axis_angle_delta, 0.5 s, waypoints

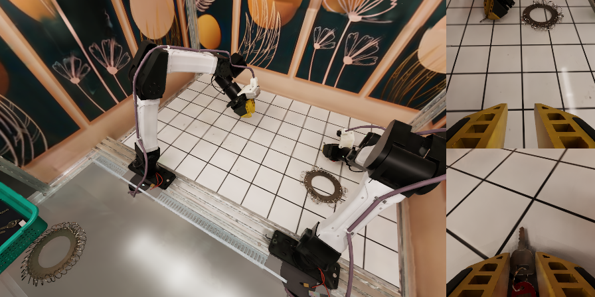R 470 -295 16, 67 46 -59, 52 -85 -7, 23. L 358 49 153, -1 -76 -65, -100 1 1, 23. Camera -185 -131 637, 54 30 -79, 49 -87 0

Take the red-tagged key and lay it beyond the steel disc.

right position: 1.1 -0.8 -0.8; rotation: -0.72 -0.46 -0.51 3.4; gripper: 0.0
left gripper: 2.4
